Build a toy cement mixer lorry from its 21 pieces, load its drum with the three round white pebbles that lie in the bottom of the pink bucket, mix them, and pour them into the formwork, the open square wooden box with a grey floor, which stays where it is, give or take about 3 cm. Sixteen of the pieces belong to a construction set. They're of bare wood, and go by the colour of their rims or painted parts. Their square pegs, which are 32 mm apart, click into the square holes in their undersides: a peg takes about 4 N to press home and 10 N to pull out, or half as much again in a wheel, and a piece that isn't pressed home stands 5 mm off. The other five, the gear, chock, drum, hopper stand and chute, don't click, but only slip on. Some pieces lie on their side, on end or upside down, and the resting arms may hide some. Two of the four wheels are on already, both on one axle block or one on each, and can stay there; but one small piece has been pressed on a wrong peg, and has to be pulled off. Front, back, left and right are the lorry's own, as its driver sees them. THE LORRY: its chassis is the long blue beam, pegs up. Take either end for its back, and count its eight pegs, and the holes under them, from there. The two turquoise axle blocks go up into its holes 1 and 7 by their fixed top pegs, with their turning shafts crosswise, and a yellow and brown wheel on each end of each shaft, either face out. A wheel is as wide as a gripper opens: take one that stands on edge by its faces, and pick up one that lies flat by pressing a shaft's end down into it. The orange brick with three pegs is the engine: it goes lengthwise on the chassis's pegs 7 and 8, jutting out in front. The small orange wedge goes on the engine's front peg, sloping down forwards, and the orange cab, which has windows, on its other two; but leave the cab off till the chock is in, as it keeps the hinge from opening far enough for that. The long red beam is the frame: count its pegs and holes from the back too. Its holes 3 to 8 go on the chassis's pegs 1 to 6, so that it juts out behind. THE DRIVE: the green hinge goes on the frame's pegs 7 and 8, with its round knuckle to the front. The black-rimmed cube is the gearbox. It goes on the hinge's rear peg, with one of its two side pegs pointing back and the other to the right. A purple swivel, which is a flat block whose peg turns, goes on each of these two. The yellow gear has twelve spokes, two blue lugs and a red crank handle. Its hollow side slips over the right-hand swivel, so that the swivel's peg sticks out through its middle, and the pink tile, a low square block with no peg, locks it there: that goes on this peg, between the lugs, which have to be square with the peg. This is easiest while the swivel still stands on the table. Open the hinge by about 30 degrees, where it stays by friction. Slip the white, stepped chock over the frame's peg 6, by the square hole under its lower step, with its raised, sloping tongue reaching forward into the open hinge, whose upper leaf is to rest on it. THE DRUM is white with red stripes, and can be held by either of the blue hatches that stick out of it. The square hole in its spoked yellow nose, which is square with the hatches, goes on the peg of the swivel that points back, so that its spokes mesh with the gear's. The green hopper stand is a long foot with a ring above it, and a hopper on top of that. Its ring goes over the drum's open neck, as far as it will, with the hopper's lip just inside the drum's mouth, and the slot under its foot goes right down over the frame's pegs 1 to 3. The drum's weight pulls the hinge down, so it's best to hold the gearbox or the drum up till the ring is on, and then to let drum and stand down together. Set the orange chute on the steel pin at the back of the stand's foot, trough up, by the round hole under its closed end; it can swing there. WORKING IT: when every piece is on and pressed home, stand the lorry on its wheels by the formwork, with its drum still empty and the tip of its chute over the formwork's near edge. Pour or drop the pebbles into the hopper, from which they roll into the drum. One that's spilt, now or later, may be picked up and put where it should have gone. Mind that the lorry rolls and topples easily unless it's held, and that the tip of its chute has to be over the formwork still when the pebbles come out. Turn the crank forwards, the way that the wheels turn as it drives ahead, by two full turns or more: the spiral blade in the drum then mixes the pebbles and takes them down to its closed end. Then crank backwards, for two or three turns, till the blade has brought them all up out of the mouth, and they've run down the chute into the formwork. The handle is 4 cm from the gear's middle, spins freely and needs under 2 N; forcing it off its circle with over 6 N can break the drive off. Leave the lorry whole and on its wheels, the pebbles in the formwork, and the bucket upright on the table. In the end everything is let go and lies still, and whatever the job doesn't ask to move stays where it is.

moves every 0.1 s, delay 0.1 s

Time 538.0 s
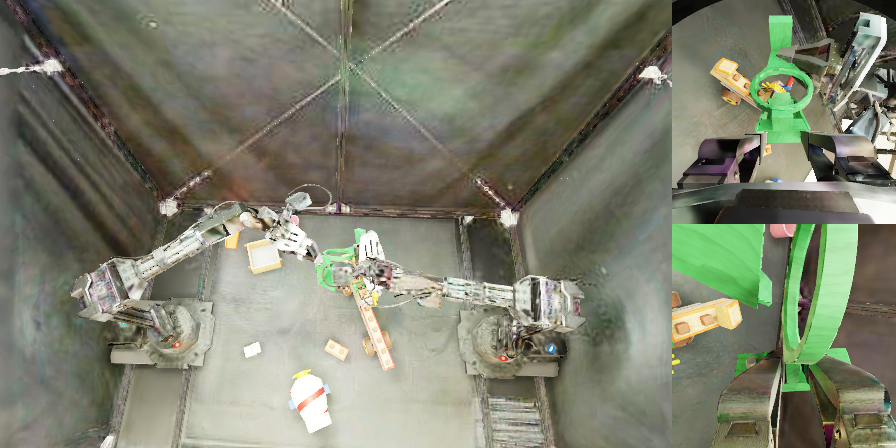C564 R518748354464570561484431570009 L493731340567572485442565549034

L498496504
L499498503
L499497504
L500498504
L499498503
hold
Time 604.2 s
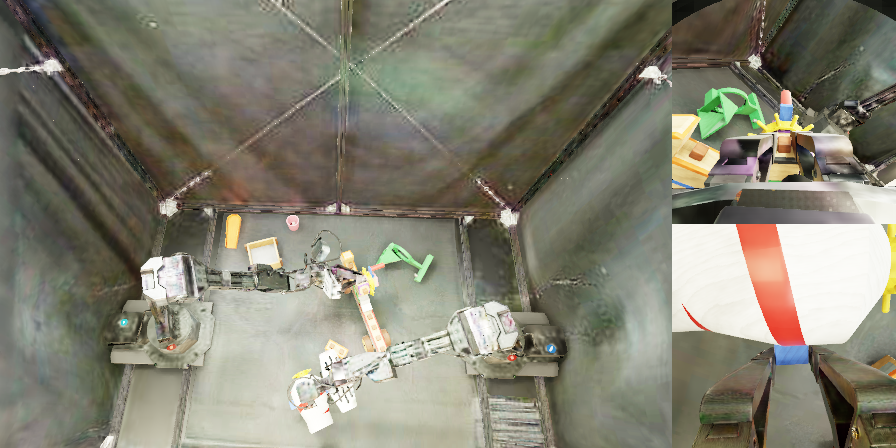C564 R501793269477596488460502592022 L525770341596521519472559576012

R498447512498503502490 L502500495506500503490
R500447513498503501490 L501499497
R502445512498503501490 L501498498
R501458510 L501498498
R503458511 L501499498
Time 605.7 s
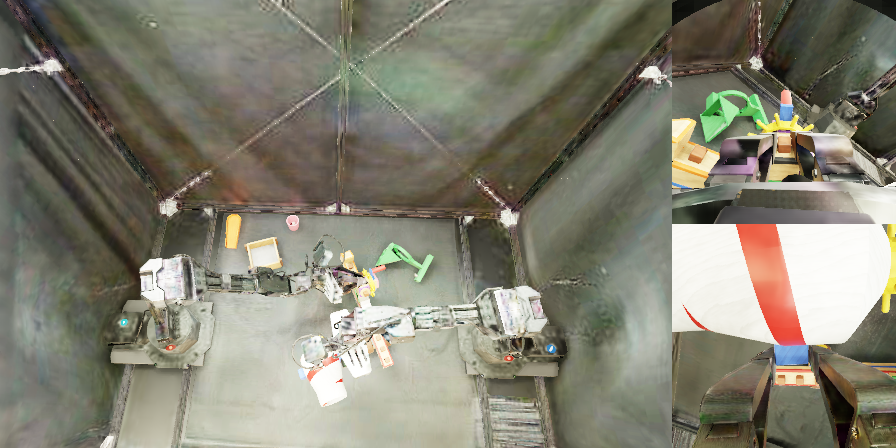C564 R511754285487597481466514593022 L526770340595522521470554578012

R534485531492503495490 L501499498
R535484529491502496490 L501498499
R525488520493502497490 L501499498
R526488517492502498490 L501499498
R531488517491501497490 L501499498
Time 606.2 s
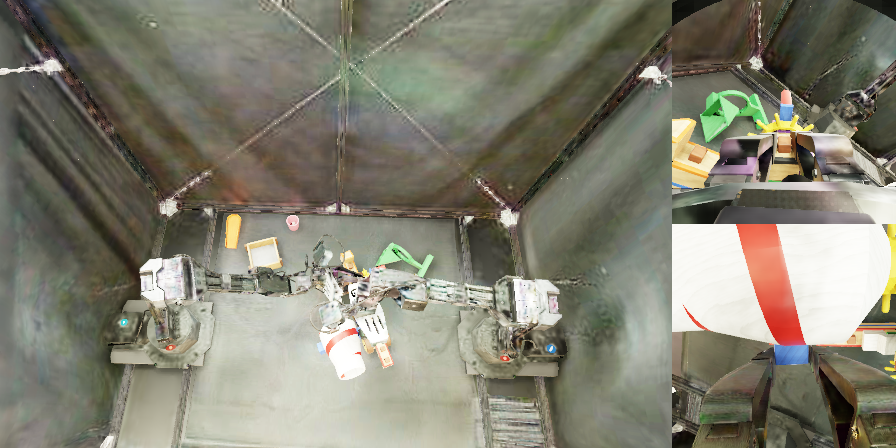C564 R523749298493595470470527592022 L526770340595522521470554578012

R537485520489501497490 L501499498
R527489516492502498490 L501499498
R528494514491501499490 L501499499
R533499513489499500490 L501499498
R531500512489500500490 L501499499
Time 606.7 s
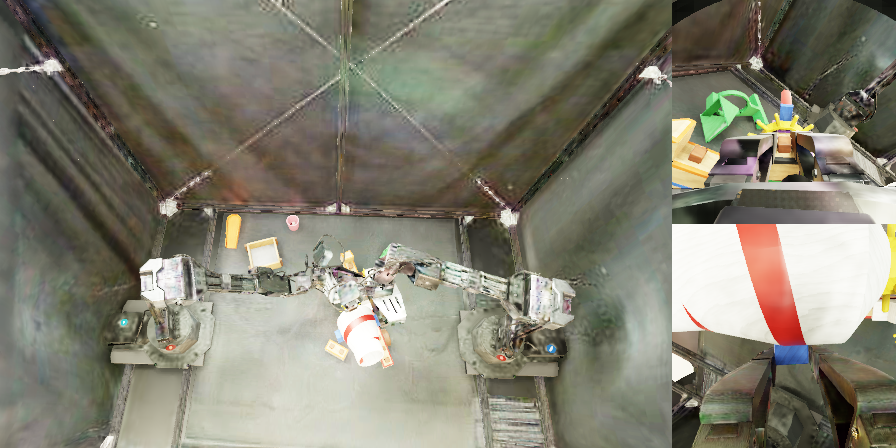C564 R536745305495590457470539587022 L526770340595522521470554578012

R526512512491502500490 L501499498
R522524508491501501490 L501499499
R519528507492500501490 L501499498
R515526509493501501490 L501499499
R512522507495501501490 L501499498
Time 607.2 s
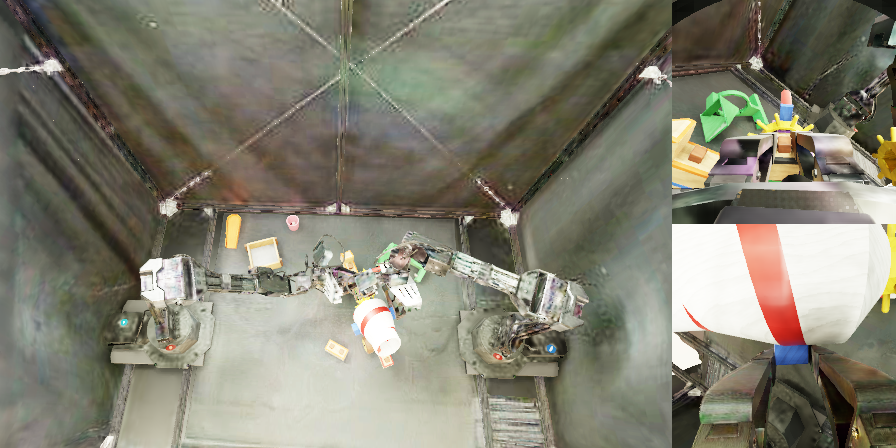C564 R544754310495585448469548582022 L526770340595522521470554578012

R509517506496501501490 L501499498
R507515504496501500490 L501499498
R506509502497501500490 L501499499
R503508503497501499490 L501499498
R501507505 L501499498
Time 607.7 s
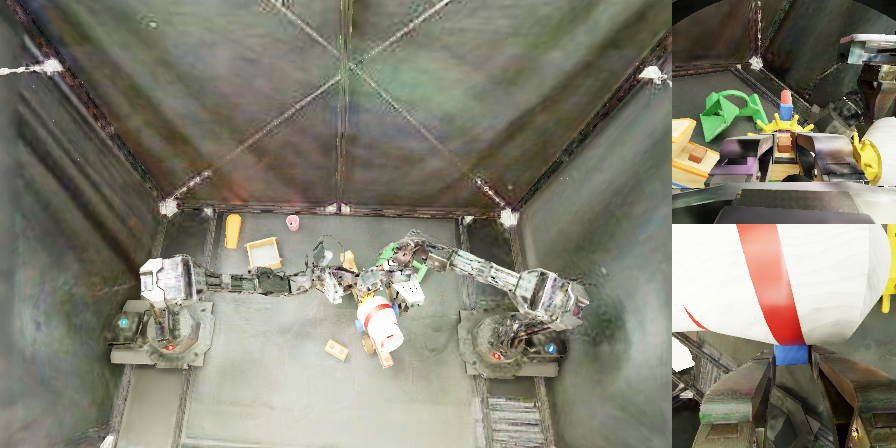C564 R546759313493584446469549581022 L526770340595522521470554578012

R501507506 L501499498
R500507507 L501499498
R499506506 L501499499
R499506507 L501499499
R499504505 L501498499
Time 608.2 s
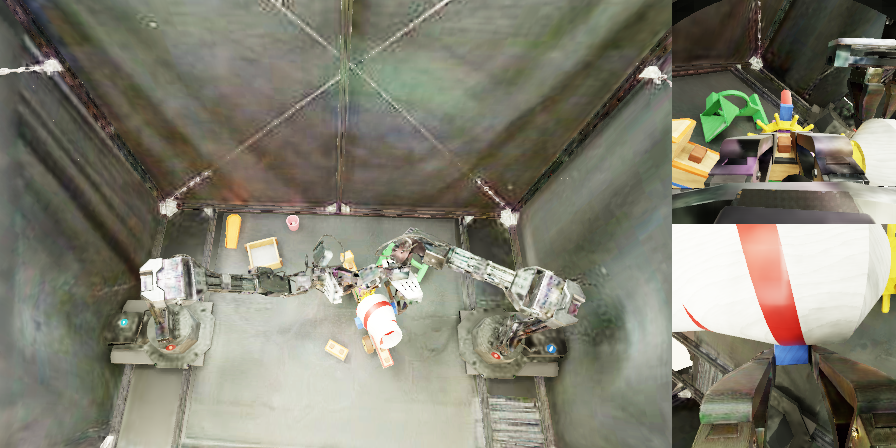C564 R545762315493583445470551581022 L526770340595522521470554578012

R499502503 L501499498
R500501502 L501499498
L501499498
L501499498
L501498498
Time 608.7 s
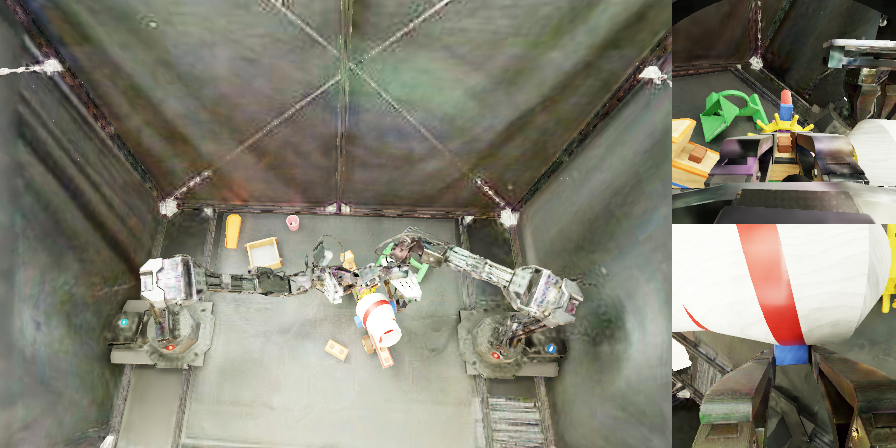C564 R545762316493583445470551581022 L526770340595522521470554578012

L501499498
L501498499
L501499498
L501499499
L501499498
R500501500500502502490 L501499498
R502504499499503503490 L501498499
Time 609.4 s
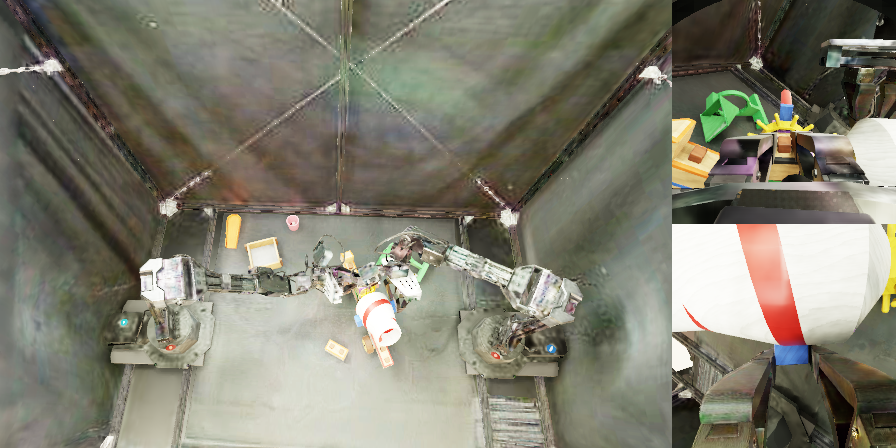C564 R545762316493583444470551580022 L526770340595522521470554578012

R503505499499502502490 L501499499
R505504500 L501498498
R504502500 L501498498
R502501501 L501498499
R502501499 L501498498
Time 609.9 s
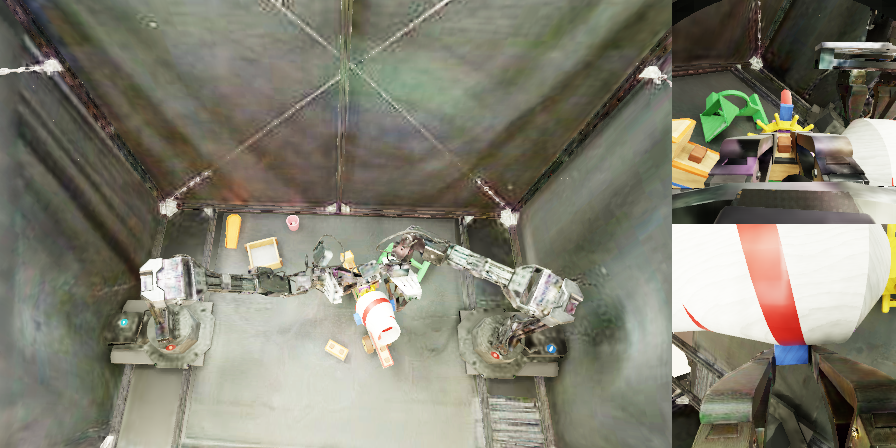C564 R545764317490582444471551581022 L526770340595522521470554578012

R502501499 L501498499
R502501499 L501498499
R502501499 L501498498
R502501499 L501499498
R502501499
R502501499 L501498499
R502501499 L501499498
L501498498
L501499498
L501498498
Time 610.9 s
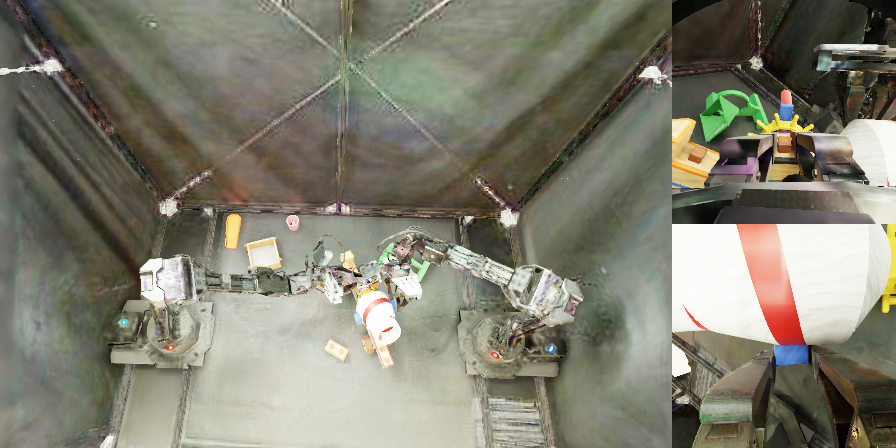C564 R546764317490582444471552580022 L526770340595522521470554578012

L501498498
L501498499
L501498499
L501498499
R499500500
R499500501 L501498499
R499502502 L501498499
R498502503 L501499498
R498502503 L501498499
R498502503 L501498499
R498502502 L501498499
R498502502 L501499498
R498502502 L501498499
R498502502 L501498498
R498502502 L501498499
R499501502 L501498499
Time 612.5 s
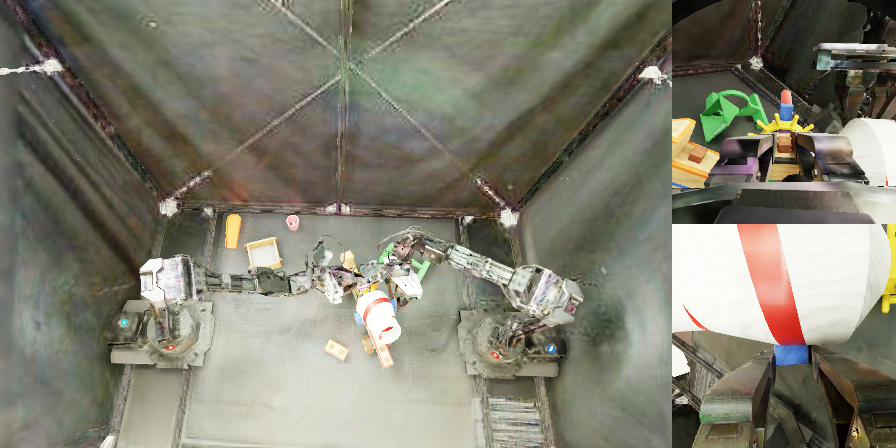C564 R546764317490582444471552580022 L526770340595522521470554578012

R499500502 L501498499
L501498499
L501499498
L501498499
L501498499
R499501501 L501498499
R498502503 L501499498
R499502504 L501498499
R499502504 L501499498
R499503504 L501499498
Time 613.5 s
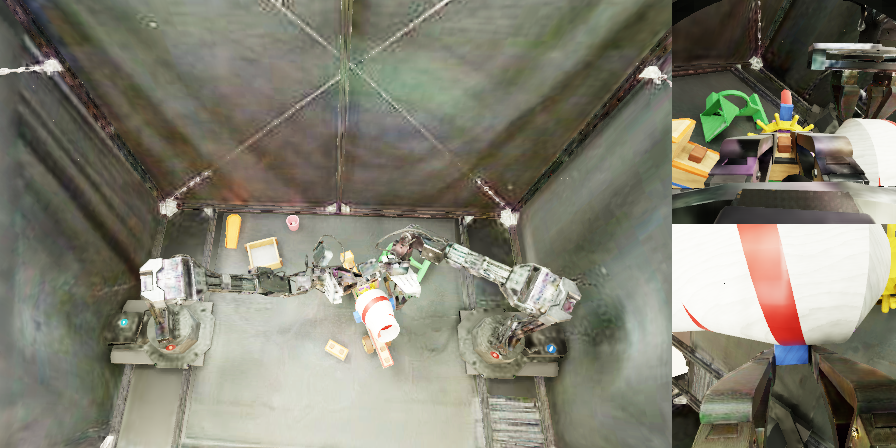C564 R545765319490582444471552580022 L526770340595522521470554578012

R499503504 L501499498
R498501503 L501499498
L501498498
L501499498
L501499498
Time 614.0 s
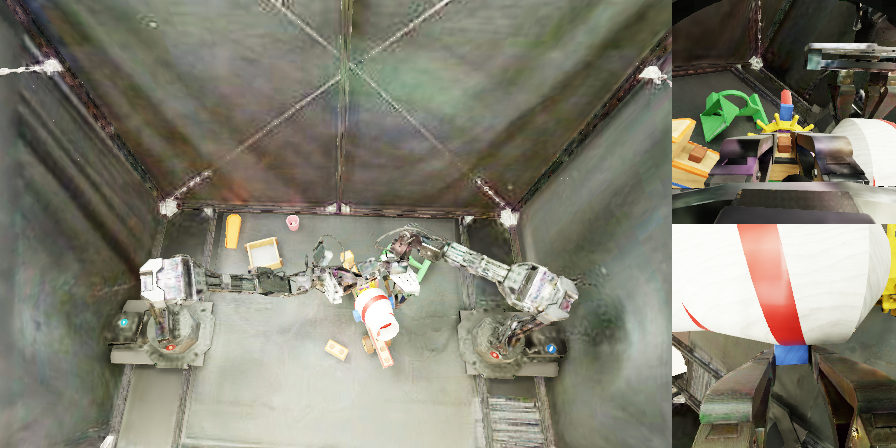C564 R545765320490582443470552580022 L526770340595522521470554578012

L501499498
L501498498
L501498498
L501498498
R500500500500500500515 L501498498
R500499498500500500515 L501498498
R500499498500500500512 L501498498
R501499497
R503491504 L501498499
R504482510 L501499498
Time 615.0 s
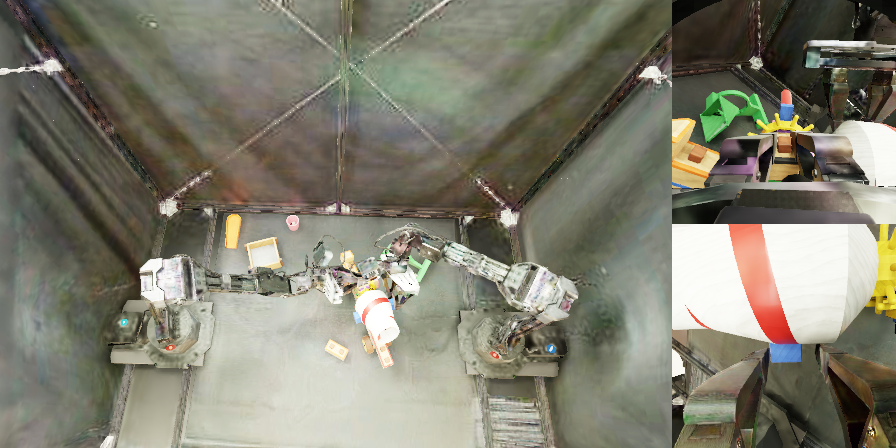C564 R544765320489582444470551581034 L526770340595522521470554579012

R507481515502503498500
R509485516504505496500
R512495516507508493500
R514500517510511492500 L501498498
R516503518513514492500 L501498499
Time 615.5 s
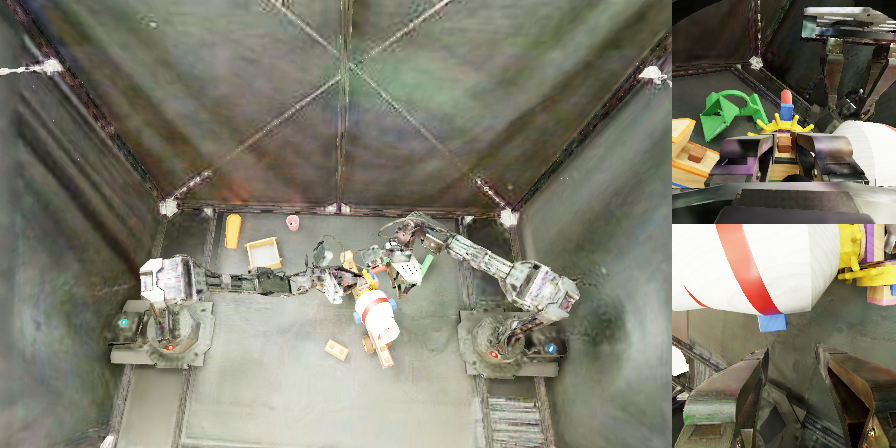C564 R548761328491586451482547586034 L526770340595522521470554579012

R518505518514515492500 L501498499
R520506519514515492500
R520506519514515492500 L501498499
R521506519514515492500
R522505520514516493500
